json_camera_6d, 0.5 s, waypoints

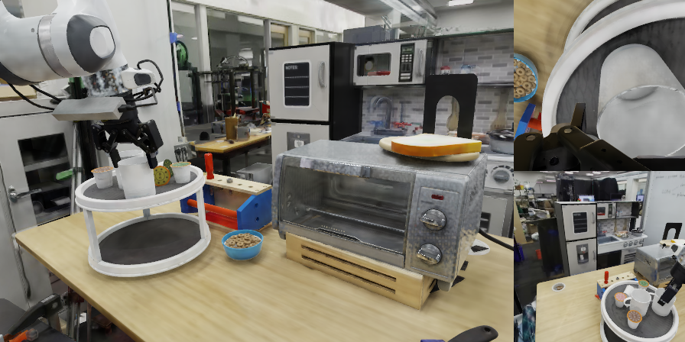R -266 -8 757, 11 88 46, -96 -3 29, 89. Camera 433, -5 -96 -28
{"arm": {"position": [-0.266, -0.008, 0.757], "rotation": [-0.266, 0.478, -0.837, -0.957, -0.028, 0.288], "gripper": 0.089}}

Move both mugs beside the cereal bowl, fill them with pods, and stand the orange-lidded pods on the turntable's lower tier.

{"arm": {"position": [-0.268, -0.003, 0.760], "rotation": [-0.274, 0.470, -0.839, -0.956, -0.039, 0.290], "gripper": 0.089}}
